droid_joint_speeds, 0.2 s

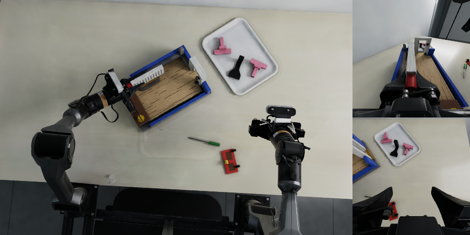R joints -5 73 -48 2 45 -6, 292 -320 174, 46 -1 -89, 0 -100 1, 99. L joints -1 119 -48 66 -60 -26, 411 121 101, 53 -80 -29, -83 -56 1, 14. Camera 127 -26 1315, 14 1 -99, 7 -100 0

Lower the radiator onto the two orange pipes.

[0.00, 0.00, 0.00, 0.00, 0.00, 0.00, 0.00, 0.00, 0.04, 0.01, -0.03, -0.03, 0.06, 1.00]
